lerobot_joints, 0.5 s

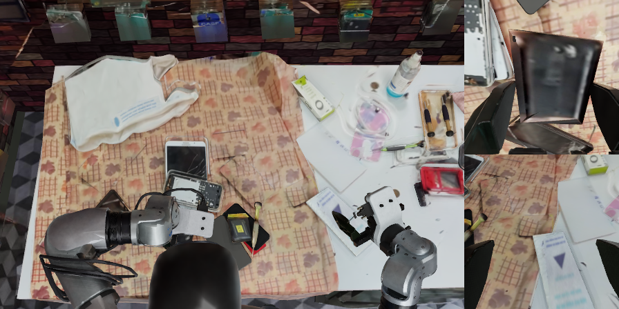R joints -5 -49 -50 -29 16 71 74, 242 -290 180, 72 37 -59, 41 -91 -8, 82. L joints -101 52 -81 -31 -42 79 -45, 230 84 91, 3 -2 -100, -99 14 -3, 62. Camera -5 -28 1027, 40 -2 -92, -4 -100 0
{"right_j1.pos": -5.0, "right_j2.pos": -49.2, "right_j3.pos": -50.1, "right_j4.pos": -28.6, "right_j5.pos": 16.1, "right_j6.pos": 71.1, "right_j7.pos": 73.8, "right_grip.pos": 100, "left_j1.pos": -100.6, "left_j2.pos": 51.6, "left_j3.pos": -81.4, "left_j4.pos": -31.2, "left_j5.pos": -42.3, "left_j6.pos": 79.4, "left_j7.pos": -45.4, "left_grip.pos": 76}

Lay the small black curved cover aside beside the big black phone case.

{"right_j1.pos": -5.0, "right_j2.pos": -49.2, "right_j3.pos": -50.1, "right_j4.pos": -28.6, "right_j5.pos": 16.1, "right_j6.pos": 71.1, "right_j7.pos": 73.8, "right_grip.pos": 100, "left_j1.pos": -85.2, "left_j2.pos": 65.9, "left_j3.pos": -87.8, "left_j4.pos": -28.6, "left_j5.pos": -35.0, "left_j6.pos": 66.6, "left_j7.pos": -40.4, "left_grip.pos": 27}
